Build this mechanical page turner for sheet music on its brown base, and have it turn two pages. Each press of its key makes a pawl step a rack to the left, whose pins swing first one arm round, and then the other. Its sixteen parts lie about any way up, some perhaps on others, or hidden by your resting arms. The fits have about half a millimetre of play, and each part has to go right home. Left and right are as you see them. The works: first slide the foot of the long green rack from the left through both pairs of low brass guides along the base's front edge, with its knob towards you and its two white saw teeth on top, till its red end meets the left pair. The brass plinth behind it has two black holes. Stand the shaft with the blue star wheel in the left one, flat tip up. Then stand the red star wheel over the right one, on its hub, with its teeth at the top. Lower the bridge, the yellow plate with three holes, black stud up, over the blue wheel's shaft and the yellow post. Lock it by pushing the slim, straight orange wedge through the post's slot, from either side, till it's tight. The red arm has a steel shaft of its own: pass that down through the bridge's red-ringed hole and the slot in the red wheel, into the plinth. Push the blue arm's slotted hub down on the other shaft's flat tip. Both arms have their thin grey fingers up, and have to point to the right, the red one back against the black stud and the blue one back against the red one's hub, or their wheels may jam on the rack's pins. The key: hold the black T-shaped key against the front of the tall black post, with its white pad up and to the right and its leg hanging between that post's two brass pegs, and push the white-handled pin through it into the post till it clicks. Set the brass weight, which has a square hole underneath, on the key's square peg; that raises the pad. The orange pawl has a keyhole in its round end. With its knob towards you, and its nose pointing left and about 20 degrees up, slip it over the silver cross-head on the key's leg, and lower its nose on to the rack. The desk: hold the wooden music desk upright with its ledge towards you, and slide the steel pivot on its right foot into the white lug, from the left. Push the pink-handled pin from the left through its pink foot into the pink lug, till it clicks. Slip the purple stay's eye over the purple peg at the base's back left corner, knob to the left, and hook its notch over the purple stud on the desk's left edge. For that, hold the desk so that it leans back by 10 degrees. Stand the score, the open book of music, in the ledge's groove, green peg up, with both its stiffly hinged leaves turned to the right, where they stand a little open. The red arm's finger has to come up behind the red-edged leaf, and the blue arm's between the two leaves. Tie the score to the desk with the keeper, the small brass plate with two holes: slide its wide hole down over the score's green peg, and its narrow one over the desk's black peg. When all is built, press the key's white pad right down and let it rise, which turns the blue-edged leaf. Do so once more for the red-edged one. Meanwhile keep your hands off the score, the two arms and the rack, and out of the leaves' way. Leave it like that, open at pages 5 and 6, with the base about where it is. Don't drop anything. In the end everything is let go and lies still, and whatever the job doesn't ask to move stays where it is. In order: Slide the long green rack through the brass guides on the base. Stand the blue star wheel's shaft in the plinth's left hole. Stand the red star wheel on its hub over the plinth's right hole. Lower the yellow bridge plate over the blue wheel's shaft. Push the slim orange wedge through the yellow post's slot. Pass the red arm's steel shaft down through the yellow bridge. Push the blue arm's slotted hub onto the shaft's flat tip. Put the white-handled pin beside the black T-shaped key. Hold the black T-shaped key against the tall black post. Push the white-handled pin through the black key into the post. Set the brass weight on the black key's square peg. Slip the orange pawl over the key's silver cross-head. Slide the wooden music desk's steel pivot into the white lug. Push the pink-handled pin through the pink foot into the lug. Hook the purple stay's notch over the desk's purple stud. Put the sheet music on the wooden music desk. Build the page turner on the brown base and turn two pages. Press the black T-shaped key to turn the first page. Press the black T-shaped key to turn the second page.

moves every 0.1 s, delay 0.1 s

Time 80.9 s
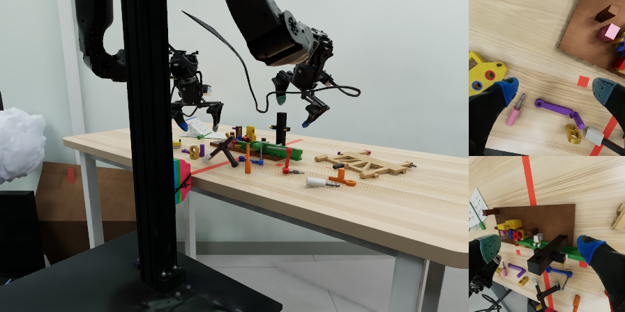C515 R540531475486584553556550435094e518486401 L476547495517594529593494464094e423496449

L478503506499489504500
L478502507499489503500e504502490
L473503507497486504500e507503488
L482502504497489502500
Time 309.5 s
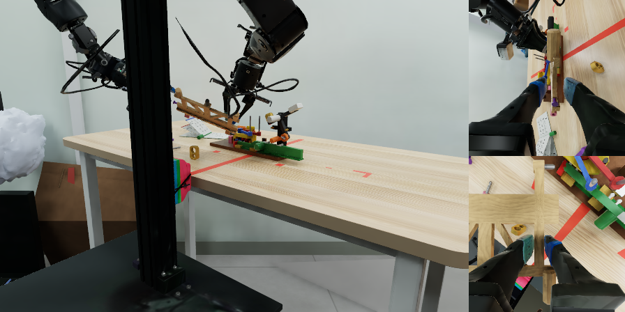C515 R497535468467592521593536489012e522484403 L463518469593536489463583458022e387452471

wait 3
L506503500
L510506500
L512506501499499499500
L508502503
L507501503
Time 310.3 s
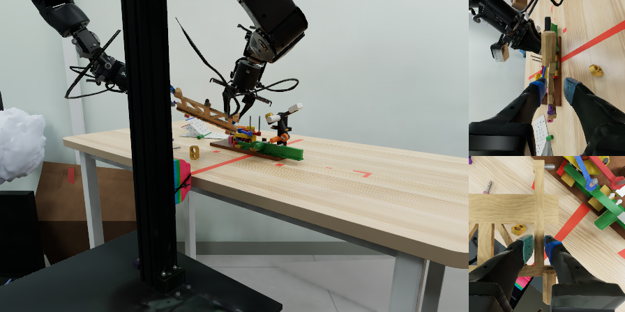C515 R497535468467592521593536489012e521484403 L466520468593536488463582456022e388455471

L507501503
L508501502
L508501502
L508501501
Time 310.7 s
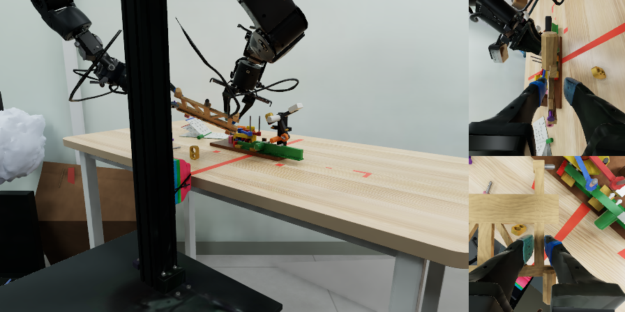C515 R497535468467592521593536489012e521484403 L468522468593536488463582456022e388458470

L507501502
L504500502501500500478
L502499503501500500478
L501499502501500500491
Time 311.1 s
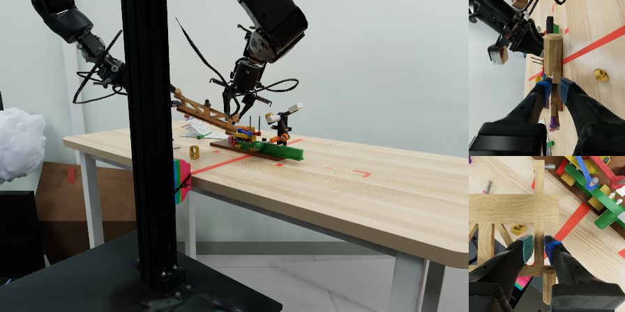C515 R497535468467592520593536489012e521484403 L470522468593536489463582457007e389459470

L500500502501500500494
L500500501501500500494
L500500501500500500494
hold
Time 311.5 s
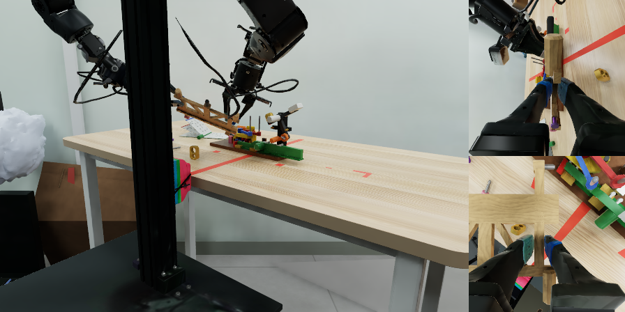C515 R497535468467592520593536489012e521484403 L470522468593536489463582457007e389459470

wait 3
R499500500500500500514
R500500500500500500507
hold
L501498500
hold
